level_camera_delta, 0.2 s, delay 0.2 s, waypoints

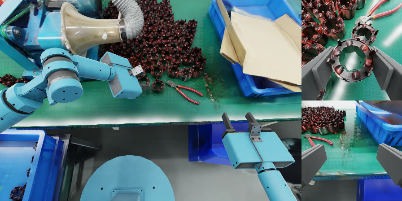R 290 468 130, -2 38 92, 100 0 3, 72. L -21 492 275, 59 76 26, 40 0 -91, 45. Camera 550, 1 93 37, 100 -1 0

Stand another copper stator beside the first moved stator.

R500500500500500500500 L500526504500500500455
